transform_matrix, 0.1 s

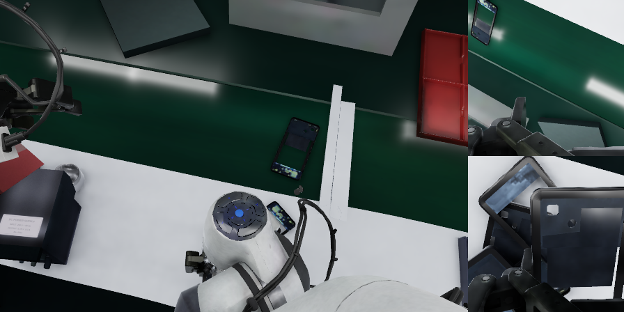R 254 37 92, -1 8 -100, -20 98 8, 77. L 363 316 389, 41 -29 -86, -24 88 -41, 88. Camera 75 -27 947, 45 10 -89, 22 -97 0
right matrix: -0.980 -0.199 -0.008 0.254 -0.199 0.977 0.078 0.037 -0.008 0.078 -0.997 0.092; gripper: 0.077
left matrix: -0.882 -0.237 0.407 0.363 -0.372 0.880 -0.294 0.316 -0.288 -0.411 -0.865 0.389; gripper: 0.088

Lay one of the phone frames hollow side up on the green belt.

right matrix: -0.929 -0.369 0.032 0.301 -0.346 0.895 0.283 0.015 -0.133 0.252 -0.959 0.170; gripper: 0.037
left matrix: -0.842 -0.438 0.315 0.382 -0.539 0.679 -0.498 0.283 0.004 -0.589 -0.808 0.388
